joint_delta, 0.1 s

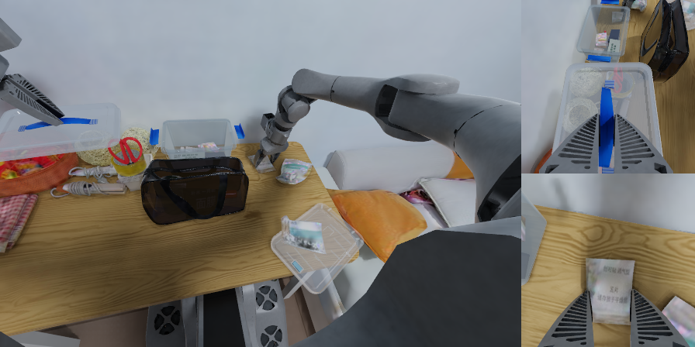R joints 5 -37 -94 -63 108 -56 -23, 484 -225 17, 24 6 -97, 23 -97 0, 67. L joints -54 50 153 -59 -60 -5 -71, 446 374 269, 12 -38 -92, -98 -19 -5, 23. Base. Head -15 49. Camera -115 9 633, 64 -24 -73, -21 -97 13

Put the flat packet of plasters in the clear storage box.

R500497500496502500495498 L500500500500500500500496 B500500500 E500500
